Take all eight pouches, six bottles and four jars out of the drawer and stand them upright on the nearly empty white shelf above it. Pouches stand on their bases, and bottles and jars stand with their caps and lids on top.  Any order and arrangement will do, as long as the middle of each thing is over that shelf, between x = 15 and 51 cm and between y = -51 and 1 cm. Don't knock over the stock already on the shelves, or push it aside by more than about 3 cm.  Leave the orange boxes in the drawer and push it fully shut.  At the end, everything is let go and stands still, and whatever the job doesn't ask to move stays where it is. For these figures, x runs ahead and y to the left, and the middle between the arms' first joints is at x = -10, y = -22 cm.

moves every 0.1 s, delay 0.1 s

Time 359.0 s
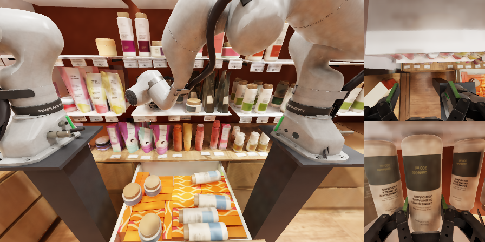C528 R479547463535508593407500536057e536474343 L326476390500587549600498503091e404465281

R501498499
hold
hold
hold
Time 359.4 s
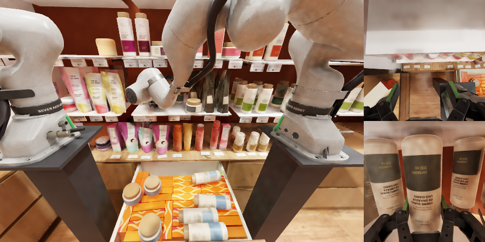C528 R479547462536509593407500536057e537473343 L326476390500587549600498503091e404465281

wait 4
R499504500
R499508500
R499508500
R499507501
R498505502501500500514
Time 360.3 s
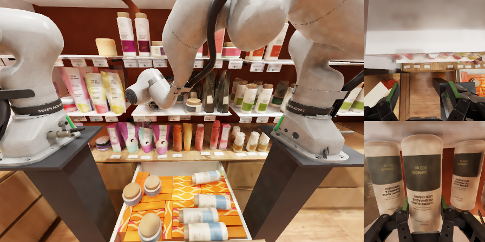C528 R480548462536509593407500536057e537473343 L326476390500587549600498503091e404465281

R498505502501500500514
R498505502501500500514
R498505502501500500512
R498505501
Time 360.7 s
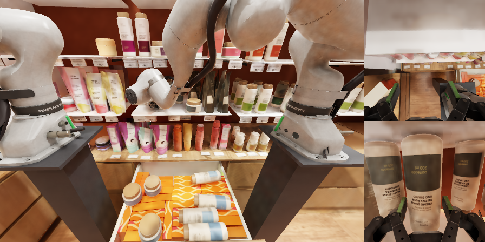C528 R480548462536509593407500536071e537473343 L326476390500587549600498503091e404465281

R497504500
R497503500
R498501499
hold
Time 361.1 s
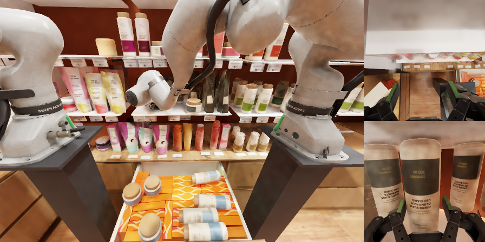C528 R479549462535508593406500535071e536475344 L326476390500587549600498503091e404465281

hold
R502499500
R498494486
R493490473
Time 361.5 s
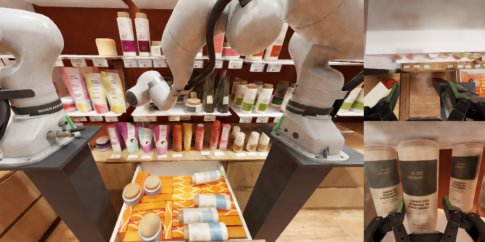C528 R478549462535508593406500535071e536475343 L326476390500587549600498503091e404465281

R492489469
R489490459
R488492454
R489494453497502500500
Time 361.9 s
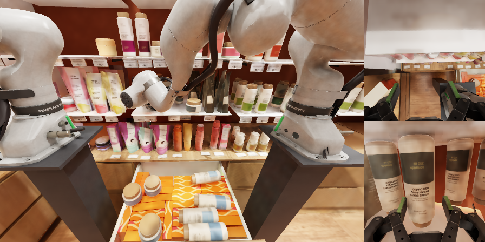C528 R474546453534506594406498534071e537475340 L326476390500587549600498503091e404465281

R489496452496502499500
R490498451496502499500
R489499451495502498500
R493499462496502498500
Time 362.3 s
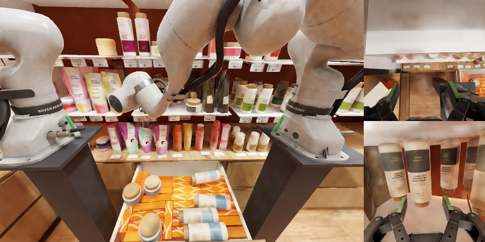C528 R469545440534506594406497534071e538476336 L326476390500587549600498503091e404465281

R492499462496502498500
R491499461496502497500
R489500456496502497500
R491501464497502497500
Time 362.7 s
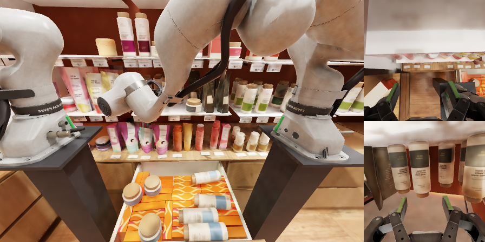C528 R465545429534507594406497535071e539477333 L326476390500587549600498503091e404465281

R489501462497502497500
R488502461498501497500
R486503456498501497500
R488504464498501497500
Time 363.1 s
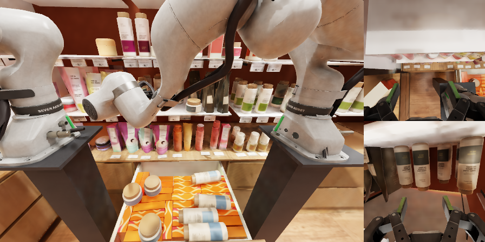C528 R462544418535508593407497535071e539479331 L326476390500587549600498503091e404465281

R491508461497499495515
R494512460495497493515
R498512465495497493515
R508519468492494489500
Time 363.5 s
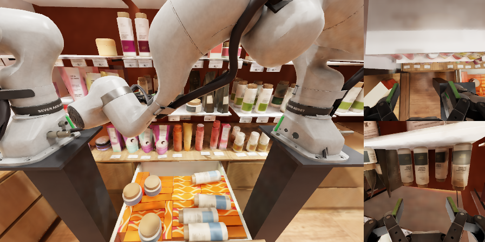C528 R458547408532509594405500533086e540482329 L326476390500587549600498503091e404465281

R517526473489492486500
R519523482490493487500
R527526487488491485500
R532526489486489484500
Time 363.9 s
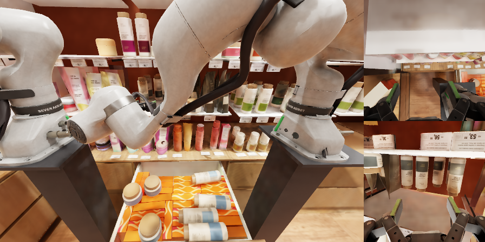C528 R461555401527512596404511526086e542480325 L326476390500587549600498503091e404465281

R528518491487490486500
R533518489486489485500
R535521487485487483500
R530516488487489485500
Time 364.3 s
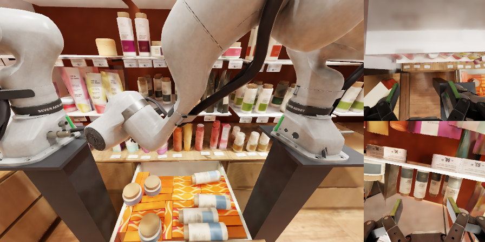C528 R467564400519519596404525515086e544474321 L326476390500587549600498503091e404465281

R534520487486488484500
R535523486485487483500
R530518487487489486500
R534520486487488485500
